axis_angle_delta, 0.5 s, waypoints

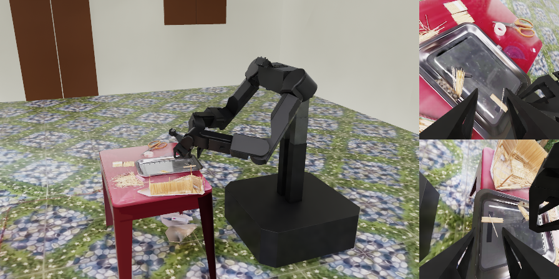R 449 -24 50, 30 62 -73, 92 1 39, 48. L 537 8 81, 28 -61 -74, -73 -63 25, 50. Camera 963 1701 792, -31 -89 -34, -94 33 0

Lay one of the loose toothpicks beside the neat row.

right position: 0.8 -0.5 1.5; rotation: -0.07 -0.92 -0.39 2.1; gripper: 5.0
left position: -0.2 -0.2 0.9; rotation: -0.67 -0.72 -0.20 1.4
